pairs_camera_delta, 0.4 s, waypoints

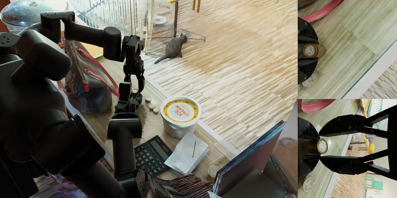R -66 -17 1368, 21 -37 90, 98 15 -17, 30. L -66 -48 1351, 1 74 68, 98 14 -16, 38. Camera 936, -1 -74 -68

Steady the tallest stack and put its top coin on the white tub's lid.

R: position x=+0 y=+0 z=+0 grip=-4 | L: rotation rx=+0.0 ry=+0.1 rz=+0.0 grip=-12
